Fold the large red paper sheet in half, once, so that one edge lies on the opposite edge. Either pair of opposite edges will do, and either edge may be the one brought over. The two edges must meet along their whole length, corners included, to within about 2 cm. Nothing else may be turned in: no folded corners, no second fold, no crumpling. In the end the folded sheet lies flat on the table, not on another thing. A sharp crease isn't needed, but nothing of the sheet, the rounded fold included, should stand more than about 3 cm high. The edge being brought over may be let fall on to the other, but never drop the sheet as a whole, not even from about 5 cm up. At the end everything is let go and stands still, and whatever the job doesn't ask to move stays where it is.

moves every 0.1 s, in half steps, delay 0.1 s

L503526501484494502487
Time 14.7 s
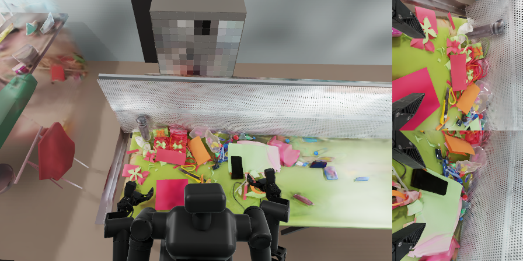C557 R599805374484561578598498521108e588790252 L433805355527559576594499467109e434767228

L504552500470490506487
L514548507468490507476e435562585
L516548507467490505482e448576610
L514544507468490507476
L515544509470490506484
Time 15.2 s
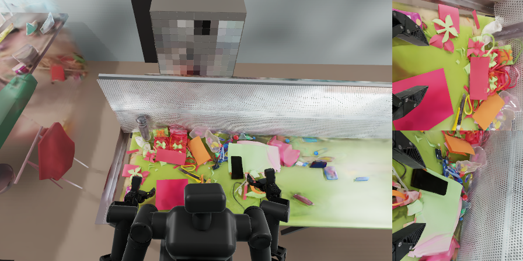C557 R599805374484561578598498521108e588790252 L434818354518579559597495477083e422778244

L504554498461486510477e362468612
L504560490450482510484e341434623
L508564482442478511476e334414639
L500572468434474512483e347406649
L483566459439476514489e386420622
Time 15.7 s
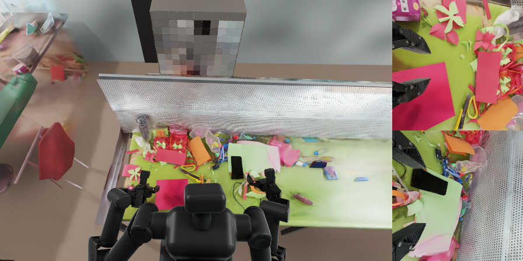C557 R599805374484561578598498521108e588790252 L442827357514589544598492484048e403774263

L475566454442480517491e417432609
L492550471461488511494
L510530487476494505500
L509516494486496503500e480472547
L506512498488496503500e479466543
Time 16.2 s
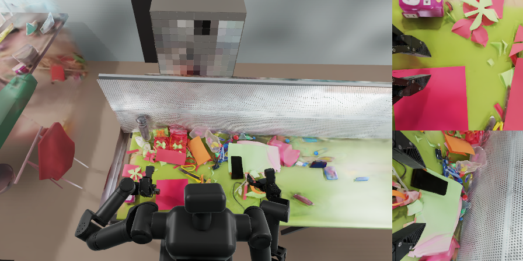C557 R599805374484561578598498521108e588790252 L441838351503599514600497498040e389764283

L506510493488496503500
L506510493488496503500
L507508497490496502500e494486533
L506508500492496501500e492480533
L501508497493498503500
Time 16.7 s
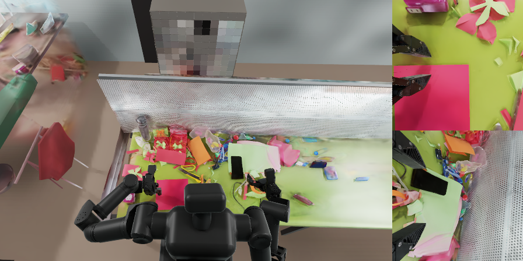C557 R599805374484561578598498521108e588790252 L442840349501600505600499502040e387760291

L505508496490498502500
L506506498494498500500e496488523
Le492480516
L496498502
L500500500
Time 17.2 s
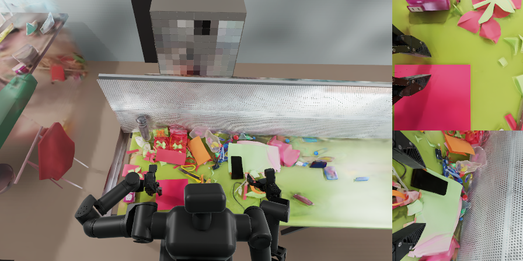C557 R599805374484561578598498521108e588790252 L443841349500600500600500503040e386758295

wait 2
L501504502
L502510506
L502514504
L500516500e496490512
L500512500500500500491e495484513
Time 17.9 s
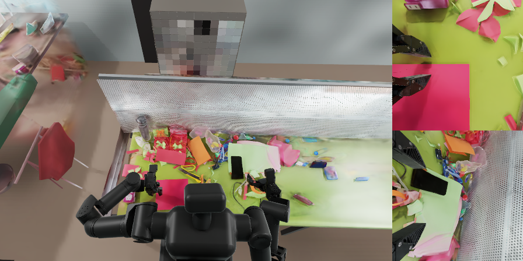C557 R599805374484561578598498521108e588790252 L444843349501600500600499503040e387759296

L496508502501500502491
L500504500500500500474
L500502500500500500478
L500500500500500500484
L500500500500500500494
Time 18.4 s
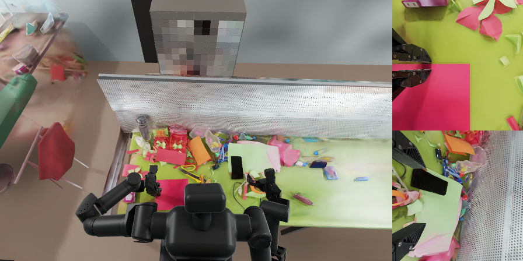C557 R599805374484561578598498521108e588790252 L443844349500600500600500503014e386757297

hold
hold
hold
hold
L500500500500500500488
L500500500500500500488
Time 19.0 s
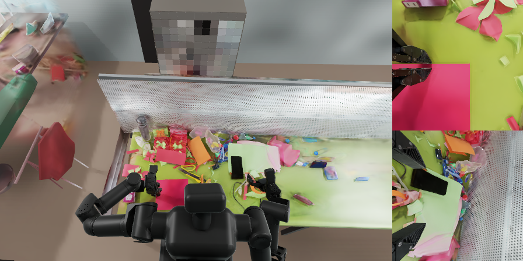C557 R599805374484561578598498521108e588790252 L443844349500600500600500503011e386757297

L500498500500500500492
L500498500500500500492e494484511
L500490500500500500492e492478512
L498482501
L507456501
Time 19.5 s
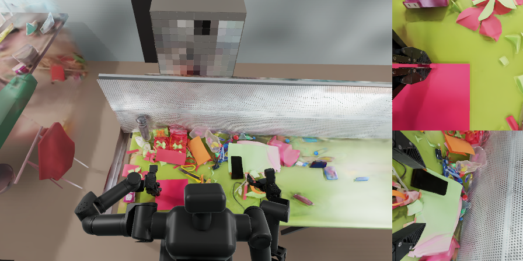C557 R599805374484561578598498521108e588790252 L443843349500600500600500503009e385755299

L514432503
L531418507
L545416505
L567426505e510504539
L578436507e510480567
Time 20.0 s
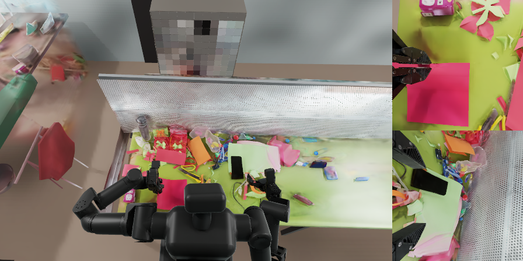C557 R599805374484561578598498521108e588790252 L452824349499600500600501504009e385752302

L550464506
L513486505
hold
hold
hold
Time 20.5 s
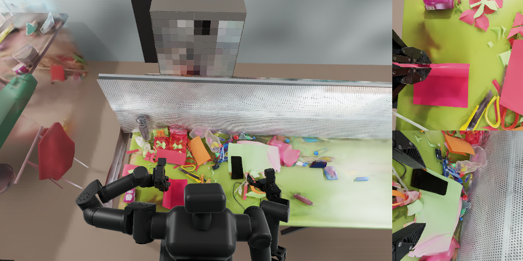C557 R599805374484561578598498521108e588790252 L458820350500600501600500503009e387750311

L528496499
L558492500
L565490501
L562500503
L565512501
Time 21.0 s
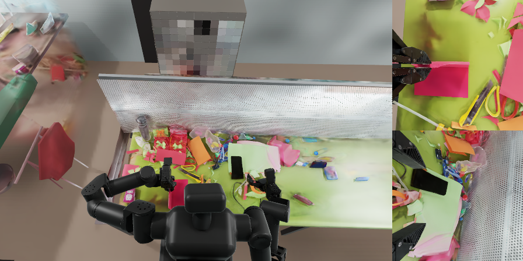C557 R599805374484561578598498521108e588790252 L470819350500600500600500504009e391751320

L560516499
L555526502
L555538503
L551538499e541514542
L542546498e537508537
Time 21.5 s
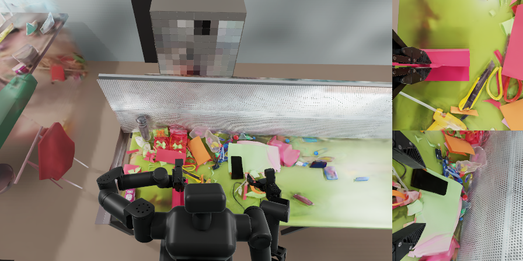C557 R599805374484561578598498521108e588790252 L484825350500600500600500503009e400755331

L536556503
L530554499
L522550495
L516552496e521500520
L507544497e515490520
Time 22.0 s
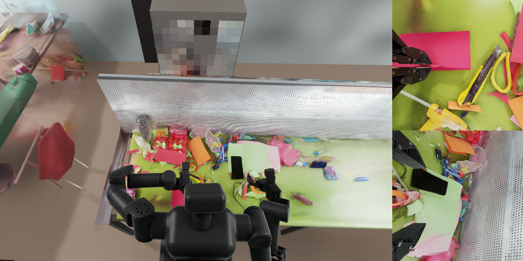C557 R599805374484561578598498521108e588790252 L493839350501600500600499503009e408759337

L499532503
L499516503498500501519
L500504500498500501519
L500494500500500500524e502476514
L501486502500500500514e501470519
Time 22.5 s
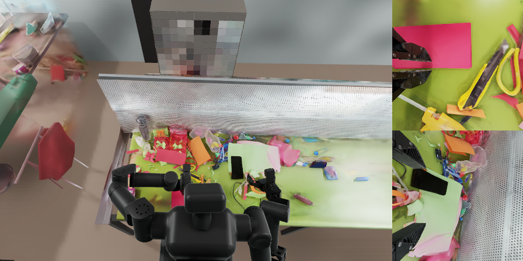C557 R599805374484561578598498521108e588790252 L493842350500600499600500503027e410757339

L493462503502502499527
L490442502502500499522
L477422503500500500540
L471412503502500499532e464438495
L471420508504500498540e465434495
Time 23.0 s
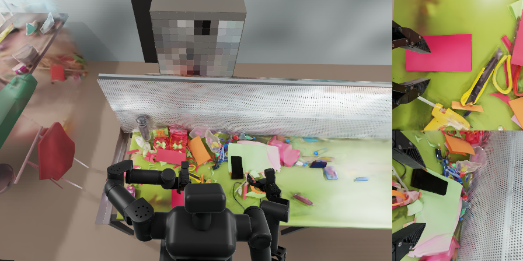C557 R599805374484561578598498521108e588790252 L489827349500600499600500503072e406749340

L474434506502500499536
L484464504502500499525
L495488504502500499513
hold
hold
